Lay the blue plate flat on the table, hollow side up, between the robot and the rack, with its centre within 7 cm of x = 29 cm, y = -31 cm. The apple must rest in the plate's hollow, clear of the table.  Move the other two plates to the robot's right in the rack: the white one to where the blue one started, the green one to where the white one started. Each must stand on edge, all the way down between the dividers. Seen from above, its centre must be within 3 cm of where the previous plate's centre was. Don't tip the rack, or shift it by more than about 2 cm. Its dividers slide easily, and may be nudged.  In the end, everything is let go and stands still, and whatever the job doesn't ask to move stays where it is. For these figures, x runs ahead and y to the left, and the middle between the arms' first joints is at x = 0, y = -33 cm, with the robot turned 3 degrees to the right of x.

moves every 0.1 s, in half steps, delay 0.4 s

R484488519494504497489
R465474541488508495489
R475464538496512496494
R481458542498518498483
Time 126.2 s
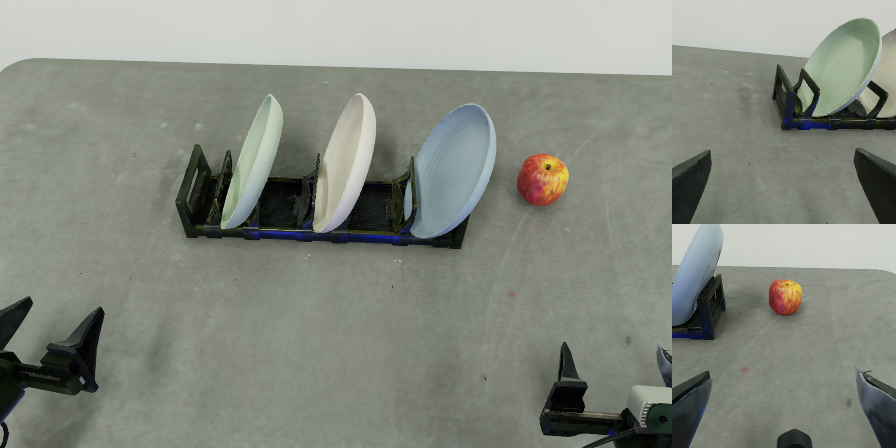C549 R570622320507523597600500493088 L430621330525520595596484478088

R472464548492518497484
R465460557490516495492
R481472538496514498500
R481478538492514499482
R474478548486514495482
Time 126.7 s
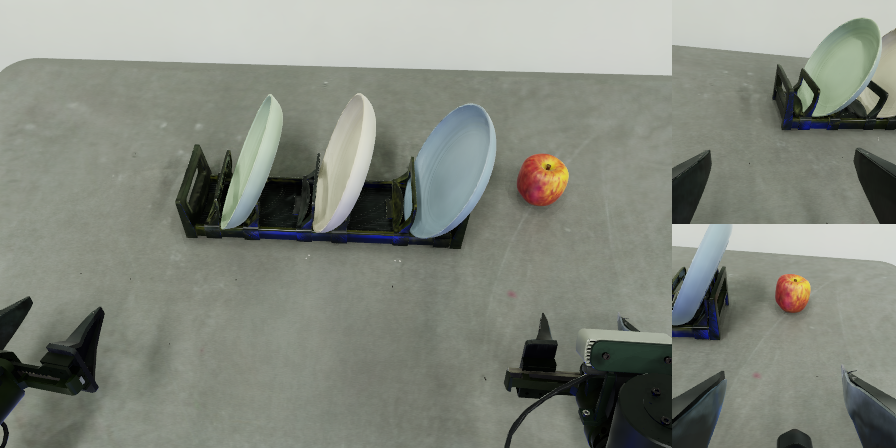C549 R561617329513534593599493488063 L430621330525520595596484478088

R467474557483516493490
R483486534488512497500
R485490535488514495493
R480486550483516493493
R473484560481516492500
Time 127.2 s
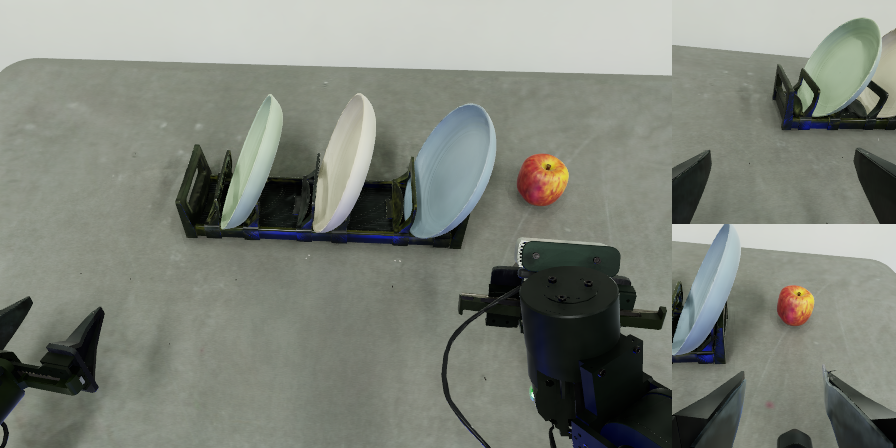C549 R554610341524542588597486480045 L430621330525520595596484478088

R485492537486512495500
R489496539485514493500
R486492551481516492500
R487492555479516492500
R497500534485514493500
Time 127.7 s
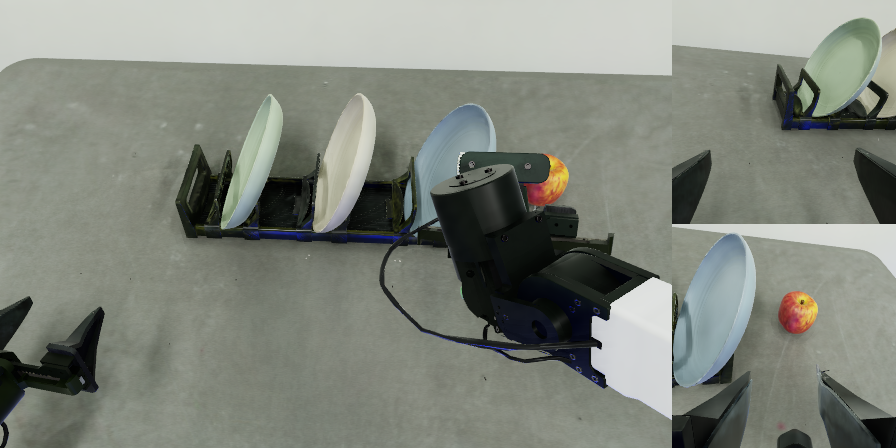C549 R548606352534550580594479473038 L430621330525520595596484478088

R502506526487512493500
R502504528487512493500
R502504528488512495500
R504504522490510495500
R503506518492508495500
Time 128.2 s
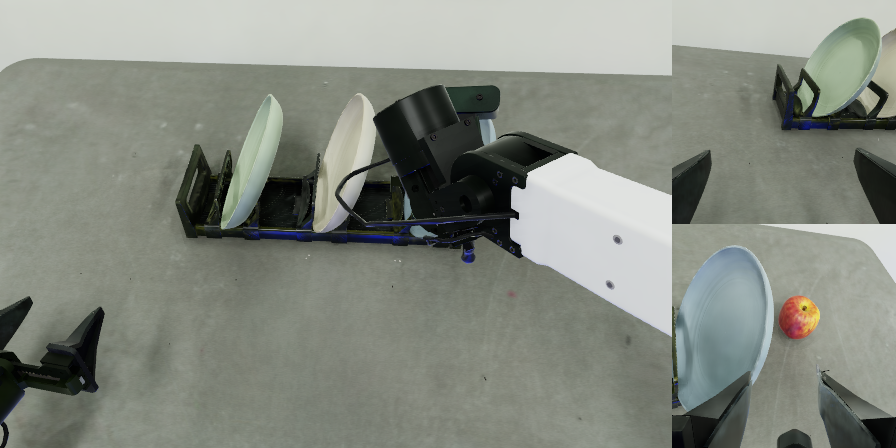C549 R544604363543557570590471468038 L430621330525520595596484478088

R503506516494506495500
R505506514494506495500
R505504514494508497500
R505504514494508497500
R505508512496506496500
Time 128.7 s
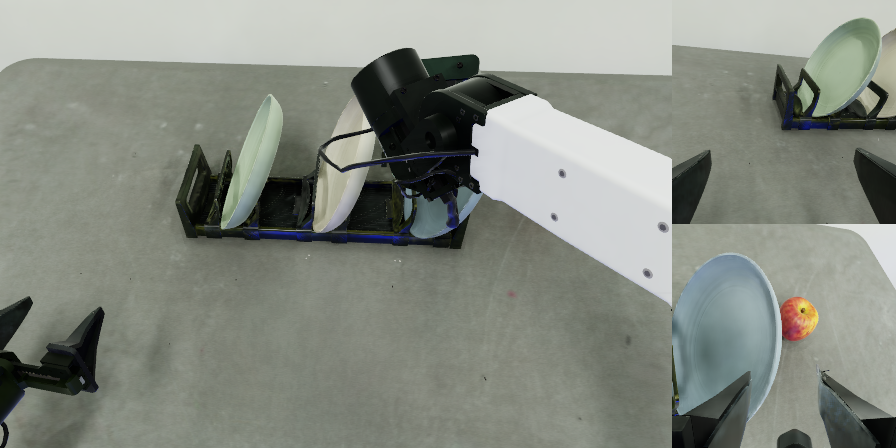C549 R543603369548560564588466466038 L430621330525520595596484478088

R504508506496504496500
R506508503
R506508501
R506508501
R504508502
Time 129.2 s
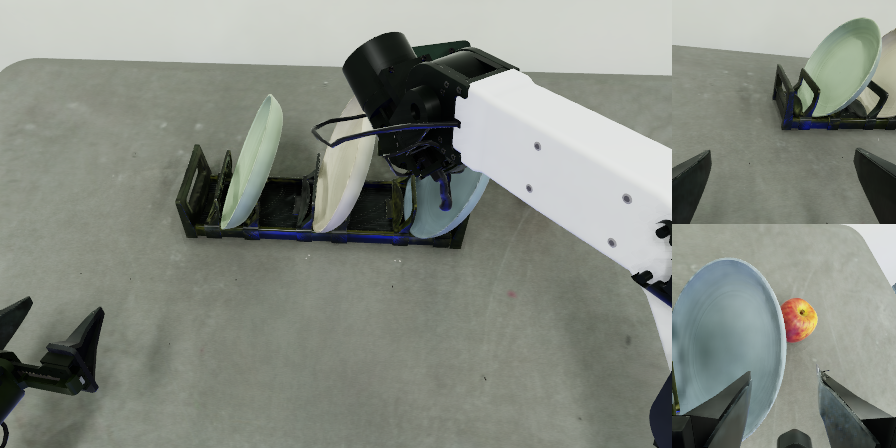C549 R543602372550562560586464465038 L430621330525520595596484478088

R504508502
R504504502
hold
hold
hold
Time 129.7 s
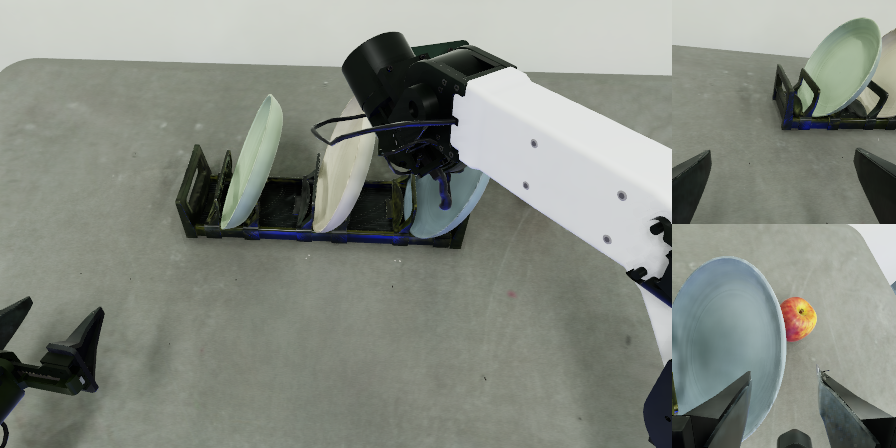C549 R543603372551562559586463464038 L430621330525520595596484478088

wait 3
R511514511500502500493
R518524519500504498493
R515522517
R509518515498502498490
R509516517500502500490
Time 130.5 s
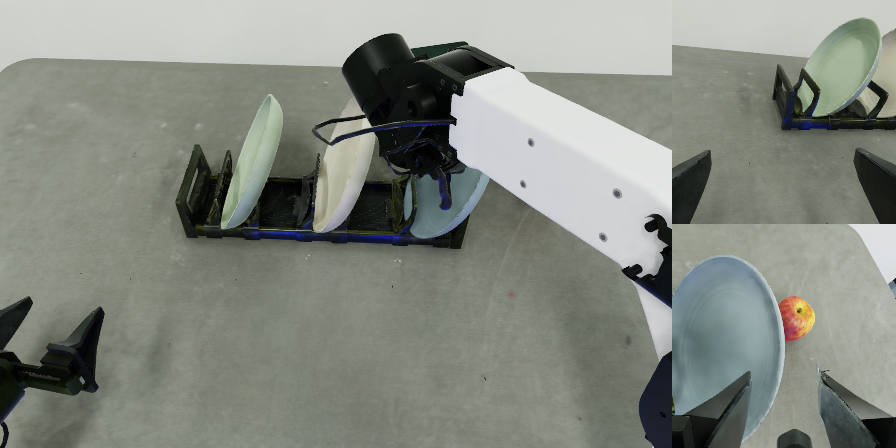C549 R544604372552562559585463463035 L430621330525520595596484478088

R511518515498502500494
R509514513
R505512512
R503512510
R503514510
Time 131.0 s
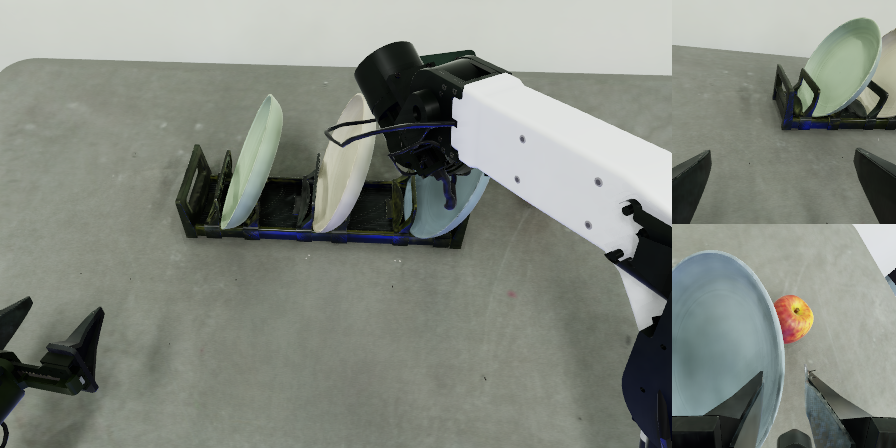C549 R548609376555562556583462460022 L430621330525520595596484478088

R503516510498500500500
R501512508
R496506504498498500478
R496500502500498502478
R498500502500498502492
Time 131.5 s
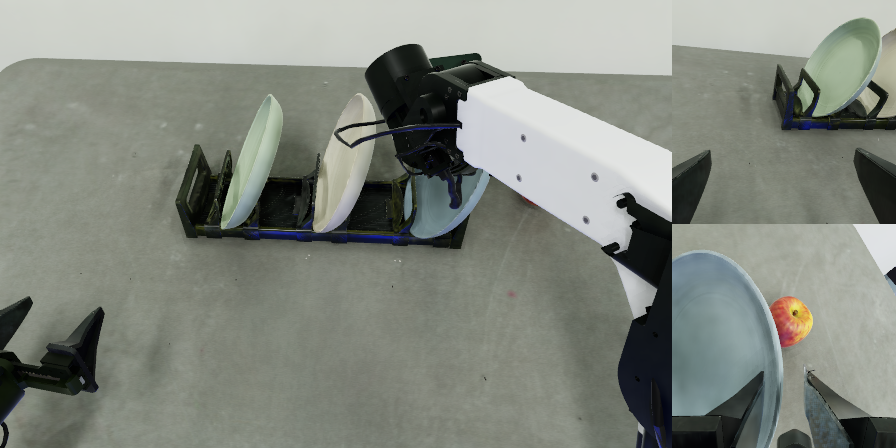C549 R550611378556562556583461460022 L430621330525520595596484478088

R500500500500498500495
R498500500500498500495
R498500500500500500495
R498500500
hold
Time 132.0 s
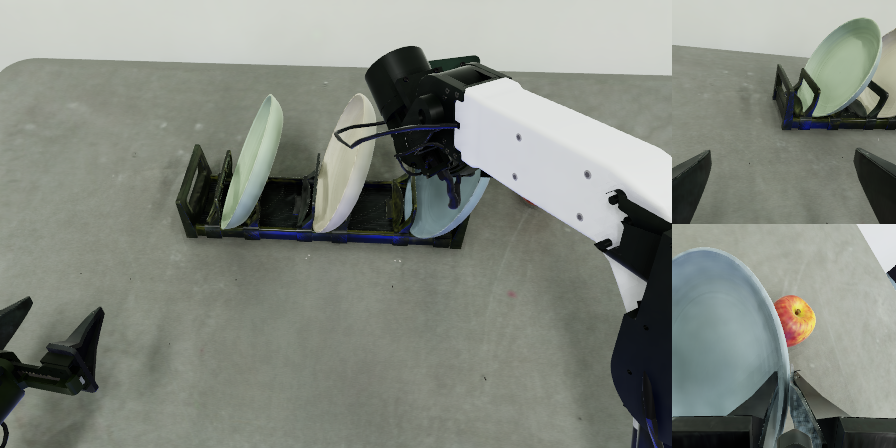C549 R550612379556562555583461460005 L430621330525520595596484478088

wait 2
R510470495500498502495
R519440488
R532404479502500504495
R536388473
R516428449501500512495
R498472430498500518495
R486496427498500522495
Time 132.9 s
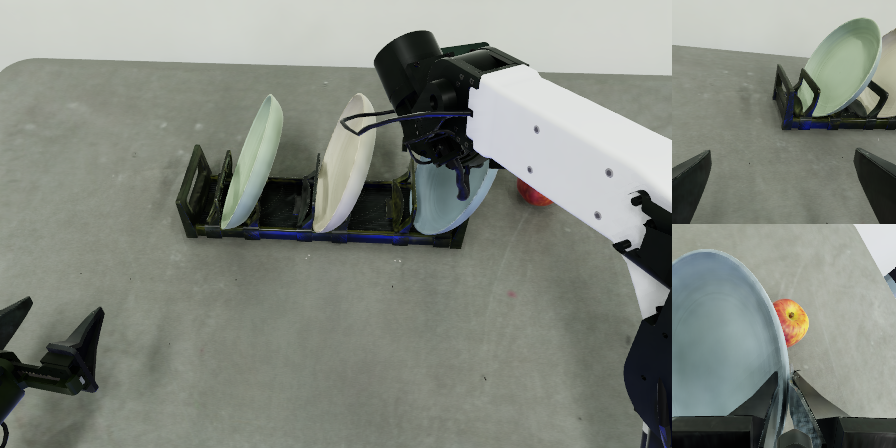C549 R553603377554563556584463461005 L430621330525520595596484478088

R480508429502500524495
R476516432504500524495
R472520434504502526495
R481510459505502518495
R481510459506502520495
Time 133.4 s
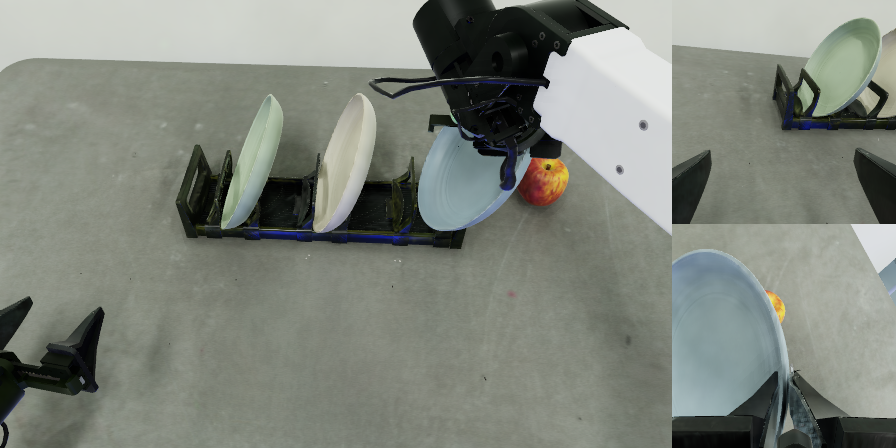C549 R554594362546569555588472461005 L430621330525520595596484478088

R478518448506502522495
R471520436504502526495
R481510461506502520495
R477514464506502522495
R468524456506502526495
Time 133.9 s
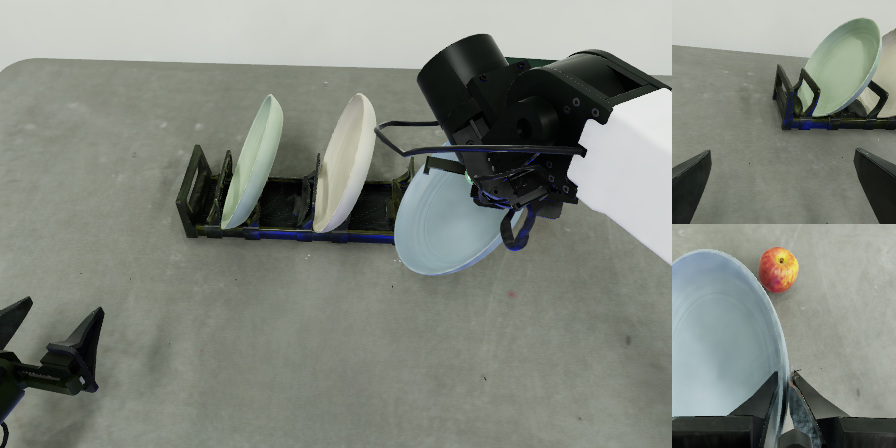C549 R549600348536575555591486461005 L430621330525520595596484478088

R459530445504502530495
R473516468504502522495
R468520475504504522495
R457532471506504528495
R451538466505502532495
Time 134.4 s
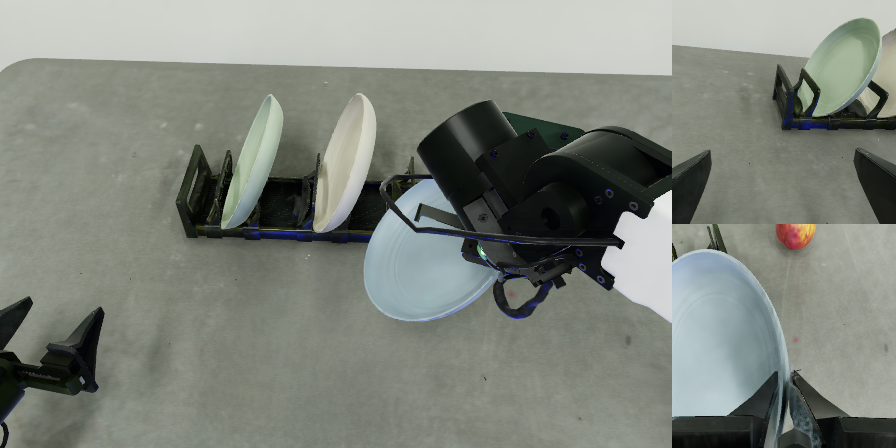C549 R543606336523580556592501461005 L430621330525520595596484478088

R448538476505502534495
R443540485505502534495
R441542489505502534495
R440542497507502534495
R436542505507502532495
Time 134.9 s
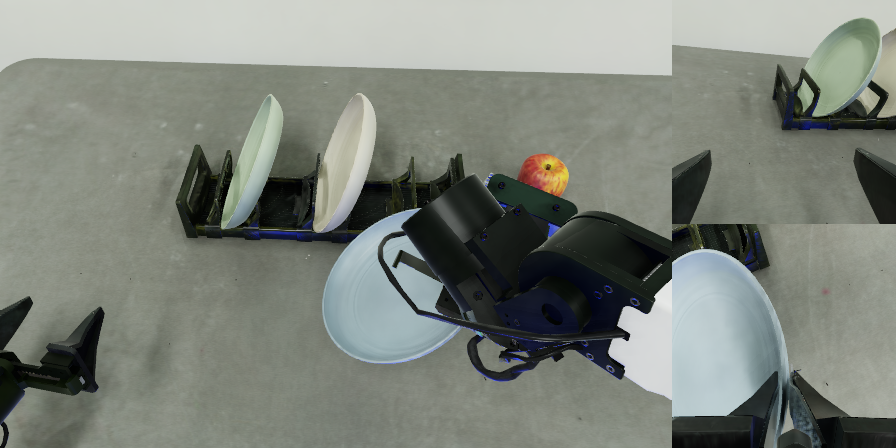C549 R534615328509582556590518460005 L430621330525520595596484478088

R435542509505502532495
R454522508504502524495
R454522508506502524495
R447534508506502526495
R442542507504500528495
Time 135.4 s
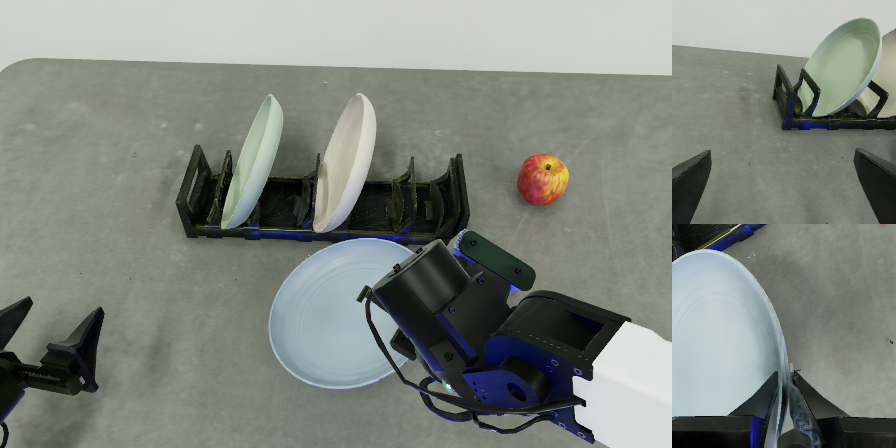C549 R521629326490582556583538459005 L430621330525520595596484478088

R454522508504500524495
R469518509505500518495
R476522506505500514495
R482526503503500510495
R482516505503500510495
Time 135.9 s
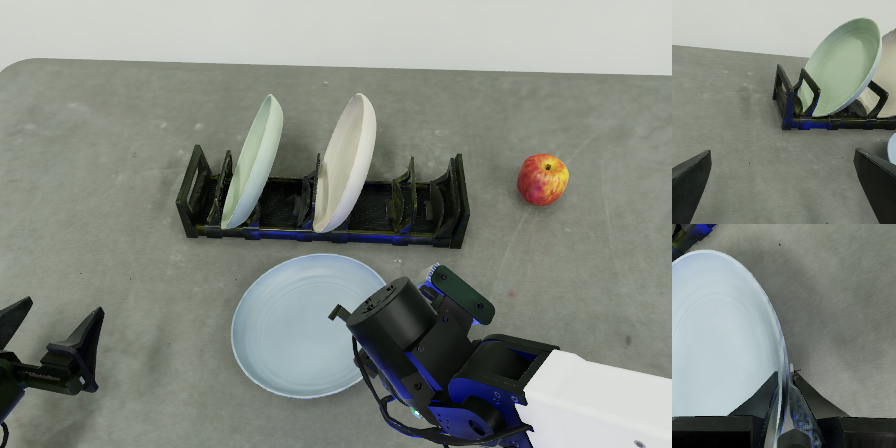C549 R512638326480580557576549458005 L430621330525520595596484478088

R484512505505500508495
R486508503505500508495
R490508503502500506495
R490506505502500506495
R490506503502500506495
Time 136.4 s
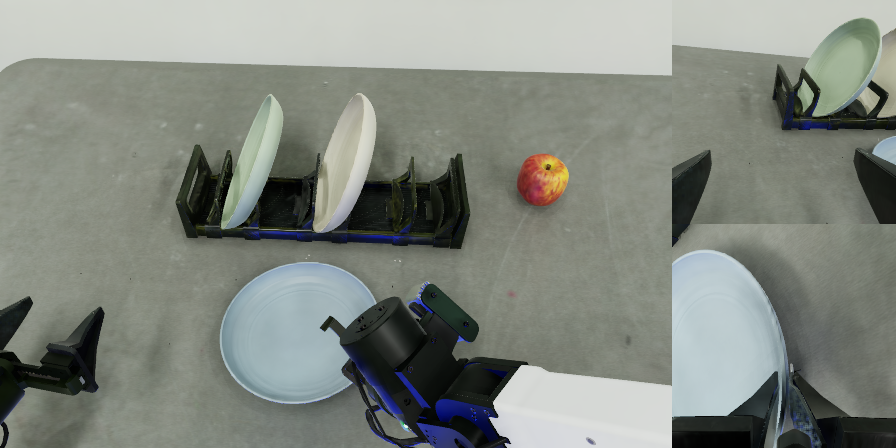C549 R509645327476578557574553458005 L430621330525520595596484478088

R492510501
R494508499
R498504498
hold
R500502496
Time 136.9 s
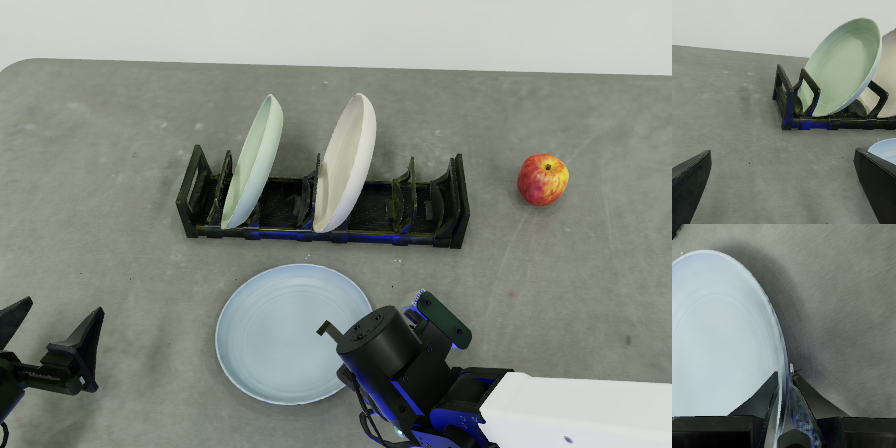C549 R507647327474577559572556458005 L430621330525520595596484478088

R500502496
R502502496
hold
hold
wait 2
R500500498500498500514
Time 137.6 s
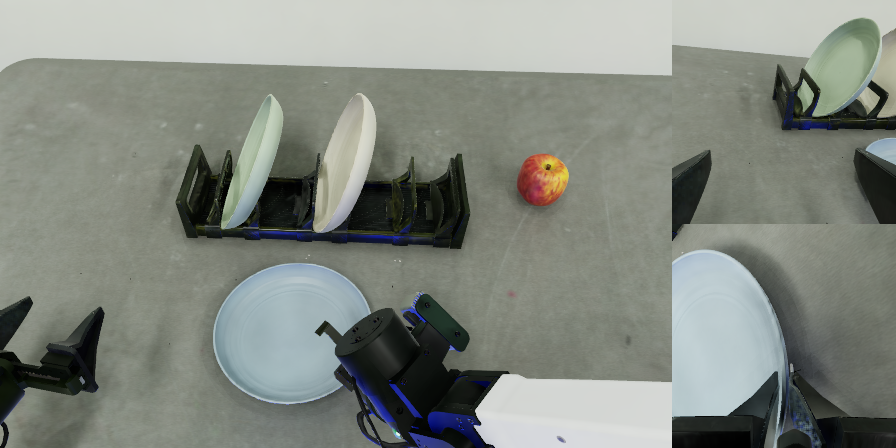C549 R507647327474576559571557458005 L430621330525520595596484478088

R500500498500498500512
R500500500500500500508
R498496504
R498496504
R498496504
R498496504
hold
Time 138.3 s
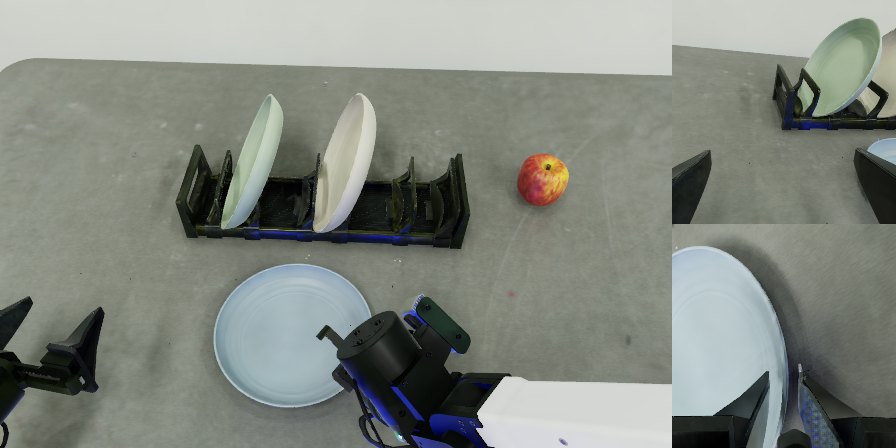C549 R507648327473577558572556458016 L430621330525520595596484478088

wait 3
R507474487502500500514
R514446473502500500514
R515428489503502488515
R515426511504502474509
R513436533507502463505
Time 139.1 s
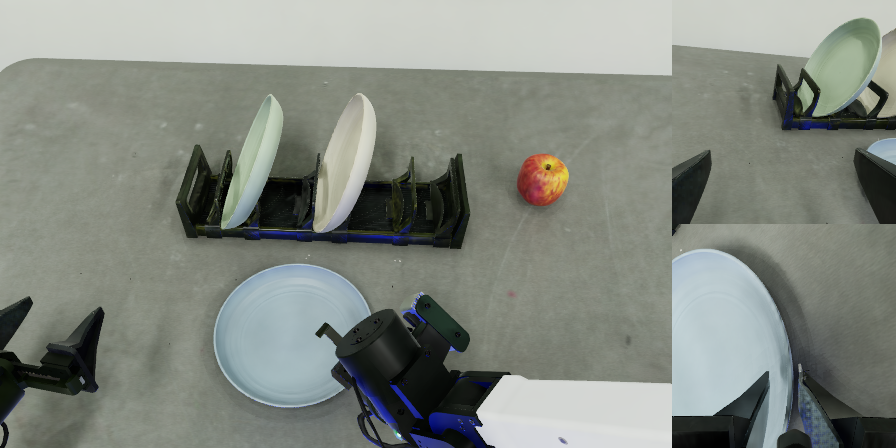C549 R507646326473576559571557459022 L430621330525520595596484478088

R512448543506500457500
R508456548506498455500
R508456548506498455500
R508460549506498457500
R506464552508498457500
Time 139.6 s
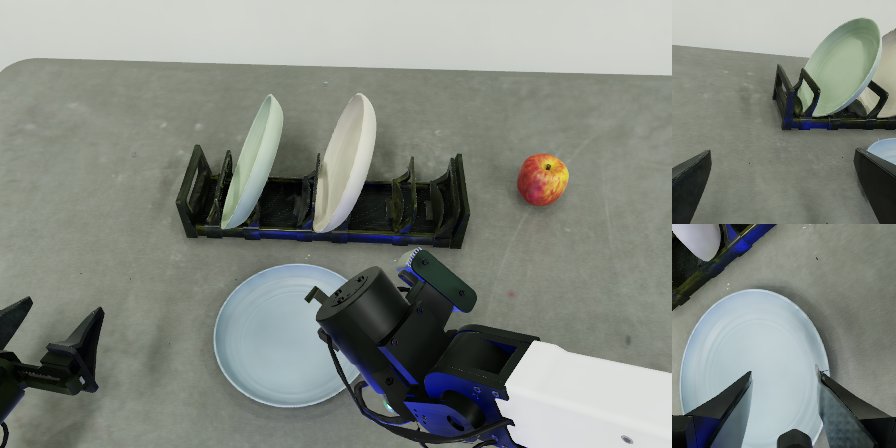C549 R508628331487576564579547461037 L430621330525520595596484478088

R506468552508500457500
R508468553508500455500
R508470553508500455500
R508474553508500457500
R506476554506500457500
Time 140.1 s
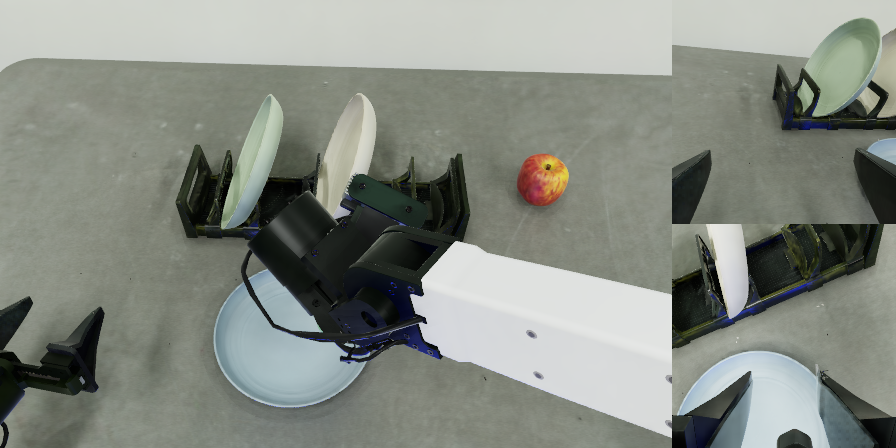C549 R507617345510570570591522465037 L430621330525520595596484478088

R506476554506500457500
R507488532504500472500
R506492528504500474500
R503488532504500474500
R505490534504500474500
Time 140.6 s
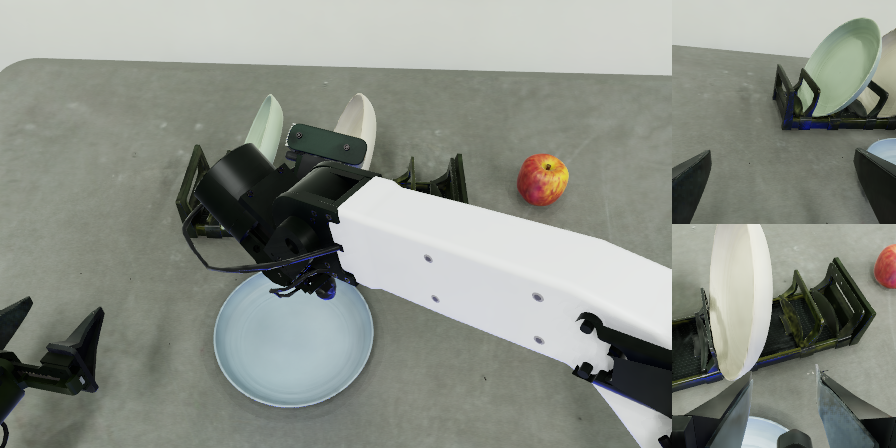C549 R506609358531558576594495466037 L430621330525520595596484478088

R506496522501500482500
R503496518501502484500
R501496518503502486500
R503500518501500486500
R503500518501500488500
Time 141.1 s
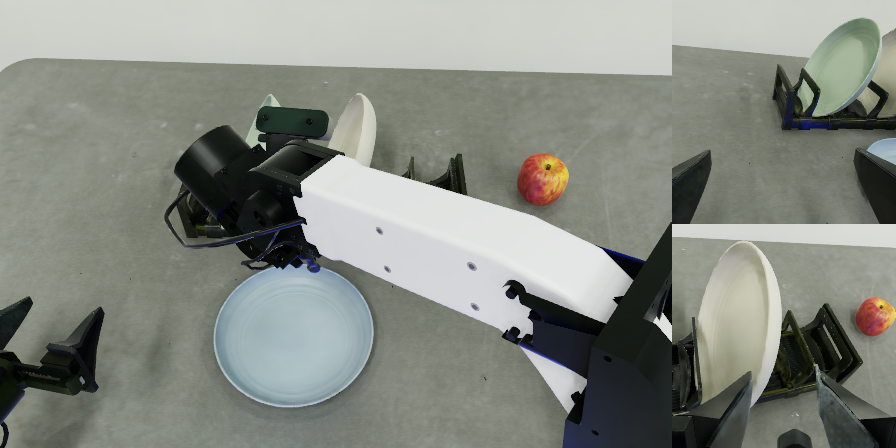C549 R506607365540549578592480466037 L430621330525520595596484478088

R503496518503500488500
R501498516503500488500
R501498516501500488500
R501500512501502494500
R502502506
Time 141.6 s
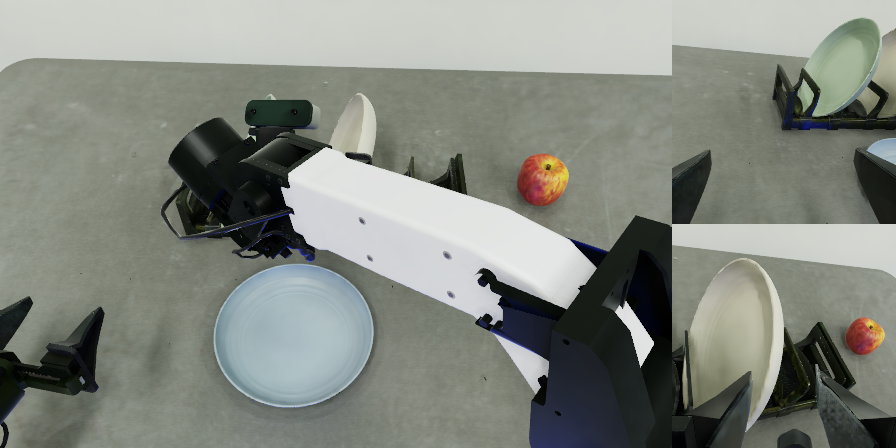C549 R506605368544543579590472465037 L430621330525520595596484478088

R502504504
R502506502
R502506502
R502506502
R502504502
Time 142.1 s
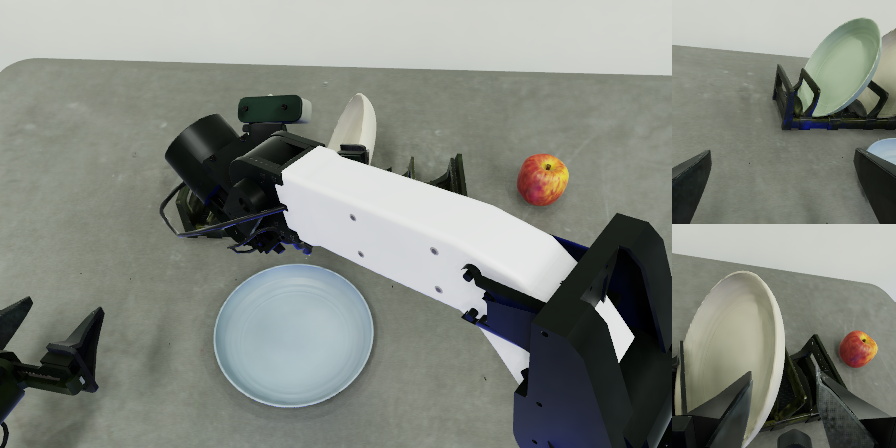C549 R506604370546540579588469465037 L430621330525520595596484478088

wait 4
R512510519498500498494
R521518534498502498494
R517518531
R508518523496500500489
R504516522496498502490
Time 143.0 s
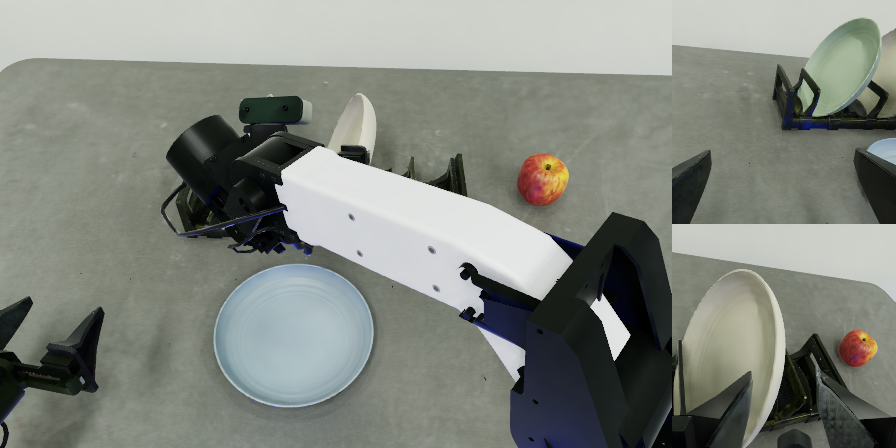C549 R507605371547540579588468464035 L430621330525520595596484478088

R506514522498498502495
R508510519
R503512516498498500500
R501512514
R501510514
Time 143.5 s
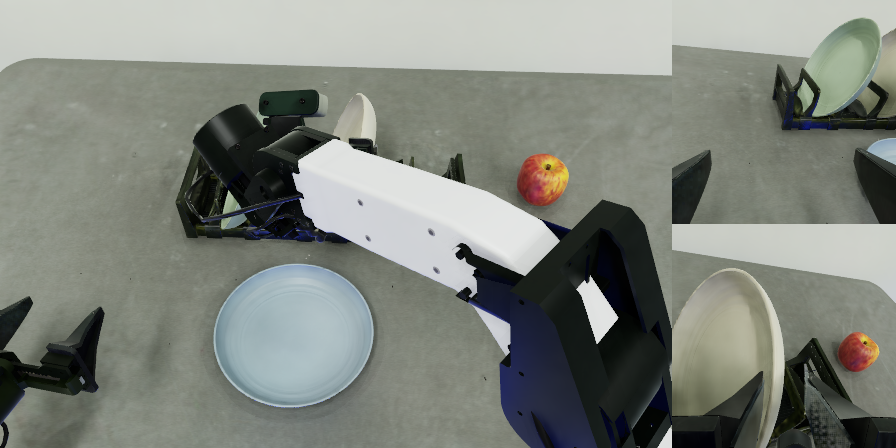C549 R511608378549540577587467462022 L430621330525520595596484478088

R501508514
R501508514498500502500
R499506510498500502477
R496506502498498500477
R496502500498498500491
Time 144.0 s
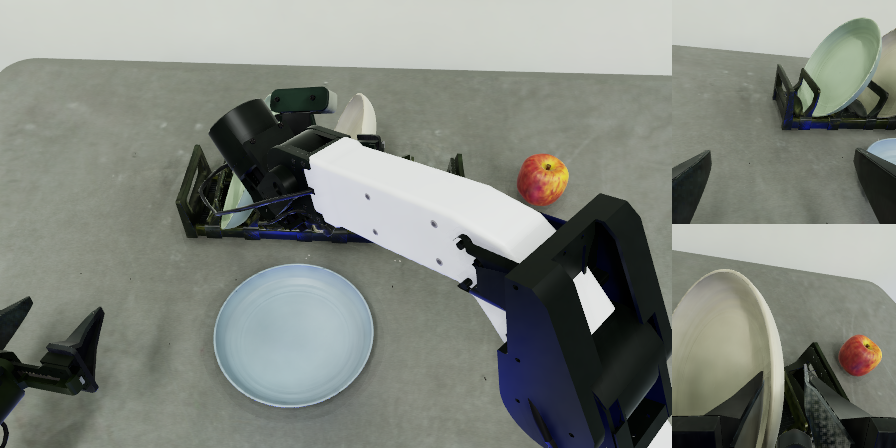C549 R513610381550540577586467462022 L430621330525520595596484478088

R498502500498498500492
R498502500498498500492
R498504500498498500492
R498504500
R498504500
